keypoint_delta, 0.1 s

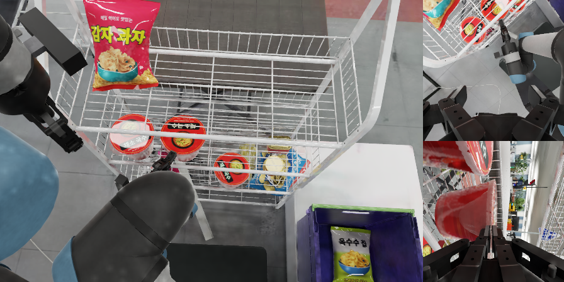R -121 877 286, 46 21 86, 10 -98 18, 3. L -239 444 197, -3 100 -1, 71 1 -71, 85. Camera 756, 0 93 36, 100 0 0

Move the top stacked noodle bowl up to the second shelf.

R500504499500495502500504500 L500500500
